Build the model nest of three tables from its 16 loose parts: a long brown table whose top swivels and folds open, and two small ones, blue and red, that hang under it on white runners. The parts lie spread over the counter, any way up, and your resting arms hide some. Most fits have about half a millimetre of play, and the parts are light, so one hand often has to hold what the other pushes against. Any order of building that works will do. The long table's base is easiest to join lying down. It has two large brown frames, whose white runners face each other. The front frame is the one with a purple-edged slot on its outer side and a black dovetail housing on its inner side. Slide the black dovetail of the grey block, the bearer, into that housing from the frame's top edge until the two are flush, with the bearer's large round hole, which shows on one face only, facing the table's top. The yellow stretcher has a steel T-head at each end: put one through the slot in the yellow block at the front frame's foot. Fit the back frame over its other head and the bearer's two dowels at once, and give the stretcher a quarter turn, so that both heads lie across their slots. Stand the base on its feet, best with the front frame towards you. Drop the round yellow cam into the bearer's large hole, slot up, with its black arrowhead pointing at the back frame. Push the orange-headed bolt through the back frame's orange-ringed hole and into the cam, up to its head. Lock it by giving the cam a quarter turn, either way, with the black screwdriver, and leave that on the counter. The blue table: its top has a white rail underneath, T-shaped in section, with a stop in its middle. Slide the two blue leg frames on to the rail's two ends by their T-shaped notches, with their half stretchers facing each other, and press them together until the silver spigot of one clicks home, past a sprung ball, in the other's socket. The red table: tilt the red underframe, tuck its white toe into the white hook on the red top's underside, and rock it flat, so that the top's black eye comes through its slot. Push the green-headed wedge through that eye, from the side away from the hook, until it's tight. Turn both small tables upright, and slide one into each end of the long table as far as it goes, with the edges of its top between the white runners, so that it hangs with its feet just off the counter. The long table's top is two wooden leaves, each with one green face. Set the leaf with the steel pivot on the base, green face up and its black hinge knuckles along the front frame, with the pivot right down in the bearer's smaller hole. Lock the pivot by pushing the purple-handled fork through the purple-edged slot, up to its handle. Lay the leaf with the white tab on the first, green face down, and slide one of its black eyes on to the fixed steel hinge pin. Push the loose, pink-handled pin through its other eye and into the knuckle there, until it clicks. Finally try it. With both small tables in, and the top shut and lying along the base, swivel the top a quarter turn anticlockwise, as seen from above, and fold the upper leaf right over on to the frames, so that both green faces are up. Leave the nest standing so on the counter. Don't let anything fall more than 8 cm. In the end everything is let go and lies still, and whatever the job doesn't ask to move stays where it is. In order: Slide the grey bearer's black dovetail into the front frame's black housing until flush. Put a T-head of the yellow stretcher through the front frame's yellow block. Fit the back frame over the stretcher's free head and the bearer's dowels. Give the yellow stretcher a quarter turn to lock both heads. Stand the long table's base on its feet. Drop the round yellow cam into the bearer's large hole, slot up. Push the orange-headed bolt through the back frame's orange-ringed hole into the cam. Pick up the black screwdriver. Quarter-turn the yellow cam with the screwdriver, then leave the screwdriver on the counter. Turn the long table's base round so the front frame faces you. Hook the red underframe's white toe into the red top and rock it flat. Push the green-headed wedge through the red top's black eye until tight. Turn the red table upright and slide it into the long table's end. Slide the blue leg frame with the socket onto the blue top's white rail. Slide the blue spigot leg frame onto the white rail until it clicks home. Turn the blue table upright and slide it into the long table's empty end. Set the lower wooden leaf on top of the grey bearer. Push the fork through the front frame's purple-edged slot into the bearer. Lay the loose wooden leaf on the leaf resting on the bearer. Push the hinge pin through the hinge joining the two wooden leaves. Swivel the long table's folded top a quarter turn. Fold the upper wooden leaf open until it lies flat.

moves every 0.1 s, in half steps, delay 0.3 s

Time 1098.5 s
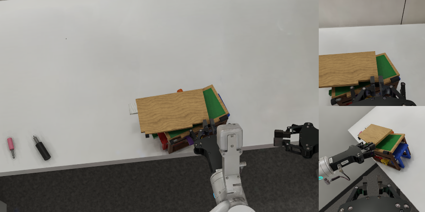C567 R568725322405525516527548584019e639681235 L533732336485534593599500516008e481707225

L496494504
L496494504
L496494504
L496494504
L496494504
L498496502
hold
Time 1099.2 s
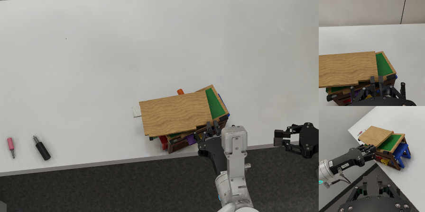C567 R568725322405525516527548584019e639681235 L535733335485534593599500517008e482706226

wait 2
L500508500
L502514500
L504514500502500502493
L508512499
L508516497
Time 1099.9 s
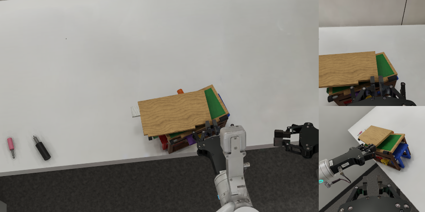C567 R568725322405525516527548584019e639681235 L534733335484534593598499518008e482706226

L508512497
L508510497
L508508497e495496508
L506506497e493496507
hold
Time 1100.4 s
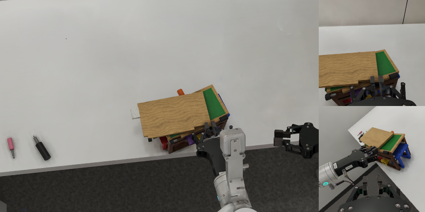C567 R568725322405525516527548584019e639681235 L534736336483533593598500518008e483706227

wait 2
L500502500
L500500502
L500498502502500500514
L500498500502500500514
L500500500500500500512
hold
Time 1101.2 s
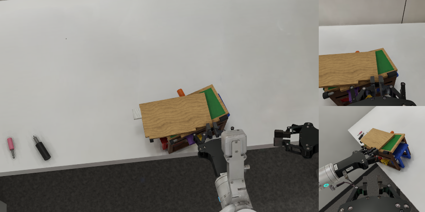C567 R568725322405525516527548584019e639681235 L535736335483533593598500518008e482705228

hold
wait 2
L501498492
L503494484
L507490462
L511484445
